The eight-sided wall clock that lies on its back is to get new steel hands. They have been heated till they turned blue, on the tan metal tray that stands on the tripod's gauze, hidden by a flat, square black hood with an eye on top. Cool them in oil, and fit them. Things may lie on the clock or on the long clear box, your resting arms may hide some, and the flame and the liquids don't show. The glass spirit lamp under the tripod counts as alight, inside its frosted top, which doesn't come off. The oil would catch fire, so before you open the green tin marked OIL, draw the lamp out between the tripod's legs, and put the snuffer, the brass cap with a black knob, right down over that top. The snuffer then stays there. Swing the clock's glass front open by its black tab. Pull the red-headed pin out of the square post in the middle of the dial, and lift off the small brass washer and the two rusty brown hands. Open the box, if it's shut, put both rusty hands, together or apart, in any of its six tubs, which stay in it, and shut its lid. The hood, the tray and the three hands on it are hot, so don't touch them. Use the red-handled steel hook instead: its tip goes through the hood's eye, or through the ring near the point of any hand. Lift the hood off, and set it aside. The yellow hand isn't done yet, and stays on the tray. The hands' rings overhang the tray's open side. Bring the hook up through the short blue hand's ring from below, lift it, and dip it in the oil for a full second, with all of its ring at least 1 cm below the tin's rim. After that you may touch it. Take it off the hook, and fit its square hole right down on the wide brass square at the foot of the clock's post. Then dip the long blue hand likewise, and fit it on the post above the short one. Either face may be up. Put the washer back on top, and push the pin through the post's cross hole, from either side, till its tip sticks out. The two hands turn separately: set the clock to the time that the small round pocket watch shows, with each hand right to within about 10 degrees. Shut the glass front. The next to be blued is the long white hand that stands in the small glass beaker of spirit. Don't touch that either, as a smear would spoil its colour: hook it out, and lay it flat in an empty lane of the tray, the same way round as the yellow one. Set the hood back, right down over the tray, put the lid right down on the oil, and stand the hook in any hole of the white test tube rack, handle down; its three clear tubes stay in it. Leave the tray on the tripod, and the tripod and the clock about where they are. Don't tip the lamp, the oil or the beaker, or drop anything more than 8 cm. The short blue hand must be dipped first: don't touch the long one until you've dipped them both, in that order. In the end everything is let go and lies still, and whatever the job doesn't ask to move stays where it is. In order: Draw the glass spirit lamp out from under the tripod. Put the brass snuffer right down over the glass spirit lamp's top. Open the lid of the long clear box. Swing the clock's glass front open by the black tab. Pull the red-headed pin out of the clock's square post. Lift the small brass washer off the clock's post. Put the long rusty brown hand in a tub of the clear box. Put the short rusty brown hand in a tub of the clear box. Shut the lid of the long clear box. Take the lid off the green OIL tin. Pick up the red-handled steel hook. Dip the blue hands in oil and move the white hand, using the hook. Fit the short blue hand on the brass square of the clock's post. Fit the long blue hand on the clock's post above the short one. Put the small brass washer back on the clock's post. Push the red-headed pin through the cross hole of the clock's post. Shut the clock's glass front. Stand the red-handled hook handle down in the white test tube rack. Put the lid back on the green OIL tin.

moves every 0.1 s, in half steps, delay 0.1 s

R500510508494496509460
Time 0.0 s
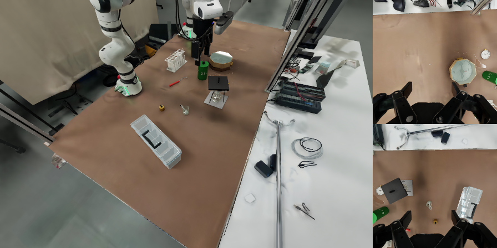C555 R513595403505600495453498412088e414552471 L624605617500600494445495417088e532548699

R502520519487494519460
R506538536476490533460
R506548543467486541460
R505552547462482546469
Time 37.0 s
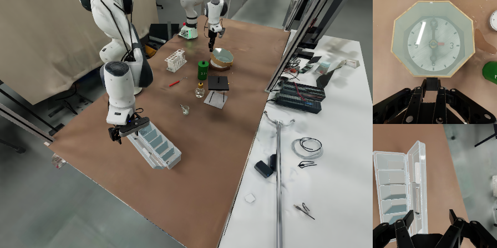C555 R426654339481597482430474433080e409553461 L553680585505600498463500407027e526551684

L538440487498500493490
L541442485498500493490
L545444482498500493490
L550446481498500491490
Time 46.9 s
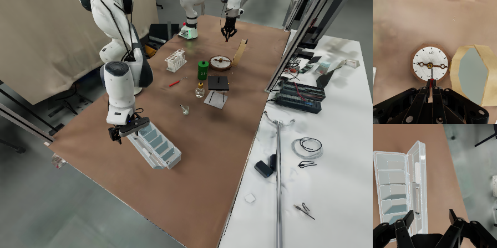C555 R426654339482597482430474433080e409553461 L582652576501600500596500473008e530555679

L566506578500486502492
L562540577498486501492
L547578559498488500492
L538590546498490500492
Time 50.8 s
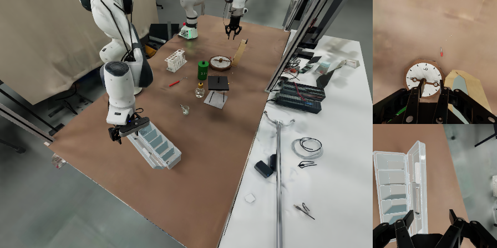C555 R426654339482597482430474433080e409553461 L588659587500600499597500474038e530553684

L436554443500518500500
L456590454500514498500
L476610472500508498500
L477604476500506498500
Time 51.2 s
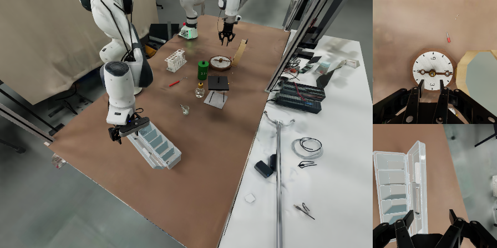C555 R426654339482597482430474433080e409553461 L577675577499600500593500464038e530557676

L487574487
L497554495
L504522501
L502506500
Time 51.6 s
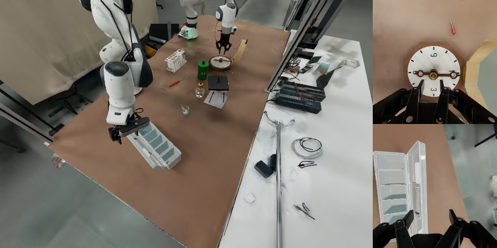C555 R426654339482597482430474433080e409553461 L575687575500600500593500463038e532561670

hold
hold
hold
hold
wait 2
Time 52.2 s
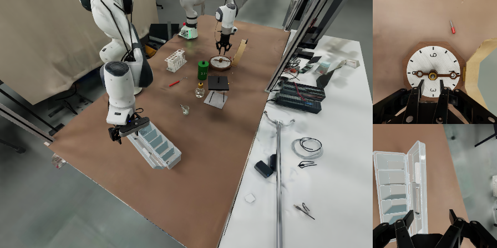C555 R426654339482597482430474433080e409553461 L575687575500600500593500463038e533561670

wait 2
L500520502
L500542502
L502554499
L503548497
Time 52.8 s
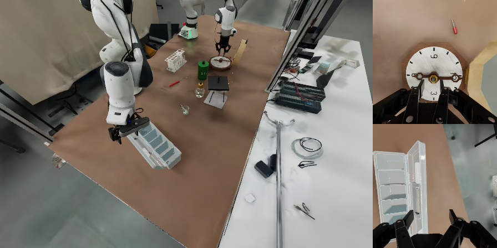C555 R426654339482597482430474433080e409553461 L575694576500600500593500463038e533563668

L503528497
L500518498
L500510498
L500504498
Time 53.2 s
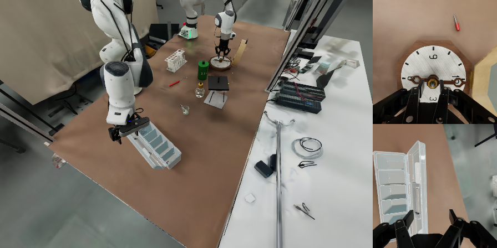C555 R426654339482597482430474433080e409553461 L575698576500600500593500463038e534565666

hold
hold
L500500498500500500462
L500500498500500502462
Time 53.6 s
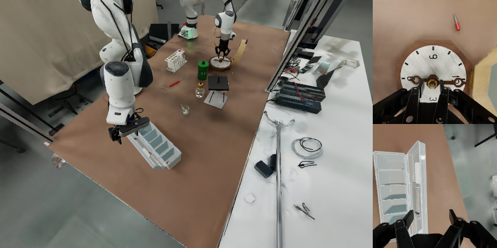C555 R426654339482597482430474433080e409553461 L575698576500600500593500463036e534565666

L500500498500500502464
L500502500500500500475
L500502500500500500479
L500502500500500500479
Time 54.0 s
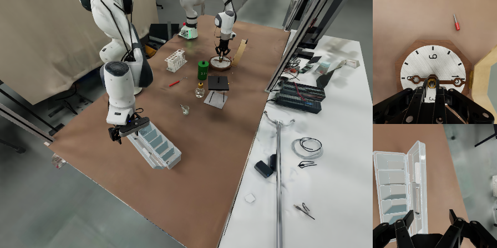C555 R426654339482597482430474433080e409553461 L575698576500600500593500463021e534564667

L500502500500500500479
hold
L500484500
L500464500
L506462524500496502490
L513476546500492502490
L524510580500488502490
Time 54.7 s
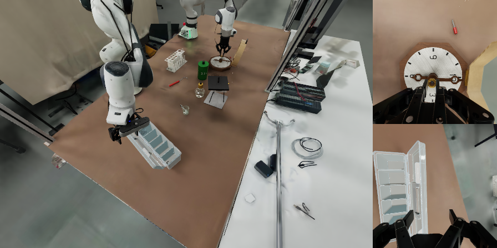C555 R426654339482597482430474433080e409553461 L577692580500600500594500466021e533561671

L528526595500486500490
L530532604498484500490
L529530600498486500490
L527528599498486500490
